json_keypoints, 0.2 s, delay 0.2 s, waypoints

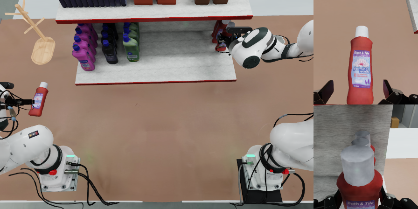R 683 -392 169, 87 2 -49, 2 -100 0, 65. L 294 727 100, 39 -14 -91, -5 -99 13, 88. Camera -94 15 1044, 36 0 -93, 0 -100 0
{"right": {"points": [577.9, -394.0, 227.4, 682.0, -349.4, 169.1, 683.5, -434.6, 168.9]}, "left": {"points": [247.4, 743.8, 209.2, 291.0, 673.8, 106.6, 296.9, 780.9, 93.0]}}

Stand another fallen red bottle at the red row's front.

{"right": {"points": [577.1, -395.4, 228.6, 681.1, -371.2, 169.2, 682.1, -416.5, 169.8]}, "left": {"points": [247.9, 746.3, 203.8, 289.5, 674.4, 101.5, 296.9, 781.7, 86.7]}}
